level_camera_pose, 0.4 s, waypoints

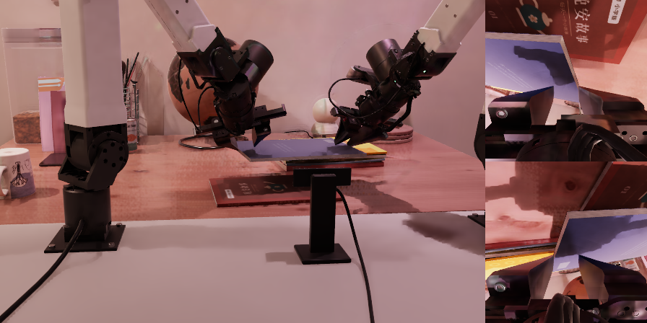R 206 213 1048, -45 70 56, -88 -23 -43, 31. L 5 209 1001, 13 68 72, -97 22 -3, 30. Camera 296, 0 24 97, 100 0 0
R551553512455570556412477457031 L501552500513568572403522497030

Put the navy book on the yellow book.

R553547523443563553420472447030 L517546515528562573406534507029
